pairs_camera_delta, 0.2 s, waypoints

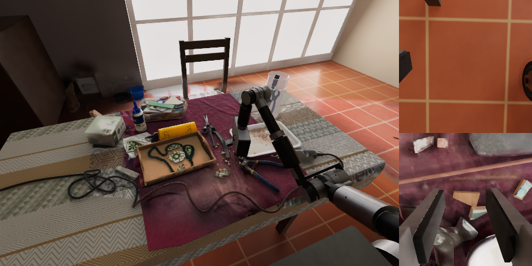R 163 100 839, 0 75 66, 3 -66 75, 27. L -455 818 644, -13 49 86, 94 -22 27, 82. Base. Head -21 41. Camera 656, 0 -75 -66

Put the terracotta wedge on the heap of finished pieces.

R: position x=+1 y=+2 z=+3 rotation rx=+0.1 ry=-0.3 rz=-0.2 grip=-1 | L: position x=+0 y=+0 z=+0 rotation rx=-0.1 ry=+0.0 rz=+0.0 | base forward=+0 left=+0 turn_left=+0.0 | head pan=+0.0 tilt=-0.1
